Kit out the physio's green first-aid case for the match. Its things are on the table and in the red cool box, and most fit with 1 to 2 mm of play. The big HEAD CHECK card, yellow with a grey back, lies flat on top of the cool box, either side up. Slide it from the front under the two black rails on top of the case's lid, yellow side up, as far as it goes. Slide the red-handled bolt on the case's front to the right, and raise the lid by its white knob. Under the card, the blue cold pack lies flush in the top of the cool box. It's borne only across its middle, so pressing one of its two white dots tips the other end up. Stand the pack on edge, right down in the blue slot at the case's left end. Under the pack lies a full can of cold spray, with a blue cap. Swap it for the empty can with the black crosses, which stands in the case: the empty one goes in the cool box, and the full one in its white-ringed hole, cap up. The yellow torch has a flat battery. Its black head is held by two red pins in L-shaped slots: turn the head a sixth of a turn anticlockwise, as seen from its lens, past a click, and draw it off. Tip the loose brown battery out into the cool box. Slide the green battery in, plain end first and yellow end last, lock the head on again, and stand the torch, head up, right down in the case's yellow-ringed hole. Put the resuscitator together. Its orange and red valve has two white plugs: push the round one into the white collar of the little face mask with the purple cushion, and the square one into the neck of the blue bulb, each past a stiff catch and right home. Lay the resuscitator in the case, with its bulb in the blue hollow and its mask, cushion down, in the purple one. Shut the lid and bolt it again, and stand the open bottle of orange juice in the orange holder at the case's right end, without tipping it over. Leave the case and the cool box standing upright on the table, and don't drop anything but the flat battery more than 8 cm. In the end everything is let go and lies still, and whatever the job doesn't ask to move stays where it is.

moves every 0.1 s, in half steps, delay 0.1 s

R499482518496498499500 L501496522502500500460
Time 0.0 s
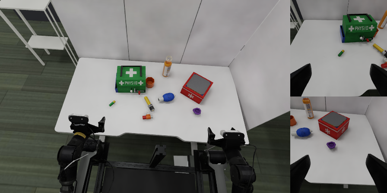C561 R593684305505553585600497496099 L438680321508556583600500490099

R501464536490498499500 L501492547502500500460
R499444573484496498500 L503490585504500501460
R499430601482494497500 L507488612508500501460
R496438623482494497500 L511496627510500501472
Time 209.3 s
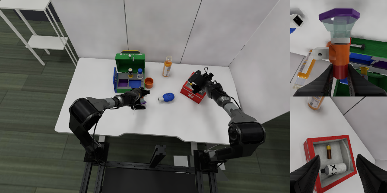C561 R584697387500569572565445553063 L496714374522571567402519512022

R439500543536434463500 L465438541533510537490
R419534512521426471500 L480456527521504521490
R405556488507424481500 L487468518514502512490
R403578457494424489500 L492476513509500505490
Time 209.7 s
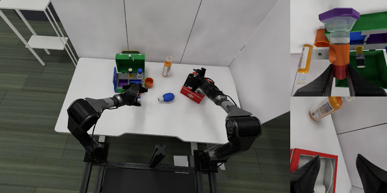C561 R575697396485556581530424558063 L492708380515564575402499520022

R406590437485428494500 L494478511508498503490
R417598419476434498500 L494478511508498503490
R427600406470440499500 L492478511508498503490
R440594404467448501500 L495482509506498501490
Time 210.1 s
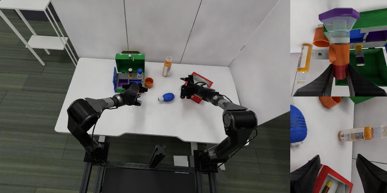C561 R560711388458563565498428569063 L491707380514563576402498519022

R447590407467456503500 L497490506
R456570441475472504500 L500496502
R462554470483486506500
R474530488491496505500
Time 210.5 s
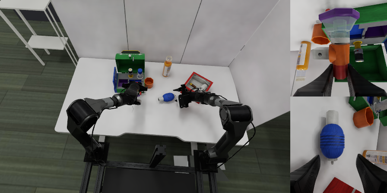C561 R552726376447572544481439577063 L491706381513562578402497519022

R483510493497498506500
R490498499
R494498497
R494498497
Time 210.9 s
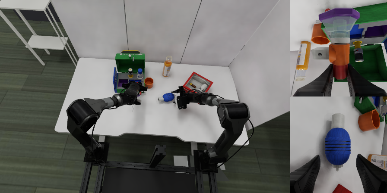C561 R550728375446573542479440577063 L491706381513562578402497519022

R494498497
R495498495
R496500497
hold
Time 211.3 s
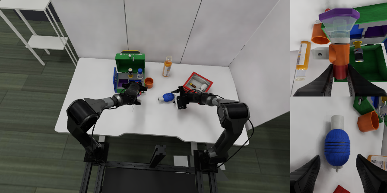C561 R549728375445572542480440577063 L491705381513562578402497519022

hold
hold
hold
R496506499496500499500
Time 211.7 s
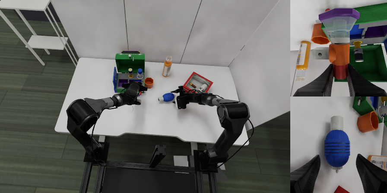C561 R549728375444572542480440577063 L491705381513562578402497519022

R491510503494500497500
R487516508492500497500
R482520515493500495500
R485522518493500493500
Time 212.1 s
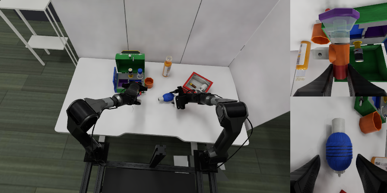C561 R547730375444573539482443580063 L491705381513562578402497519022

R489522519493500493500
R492518515495500493500
R494514515497500493500
R494512515499500494500
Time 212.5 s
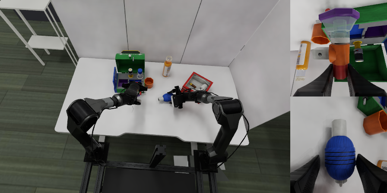C561 R544734376444575535482448583063 L491705381513562578402497519022

R494514513497500493500
R498510512501500494500
R502506510501500494500
R505502509503500494500
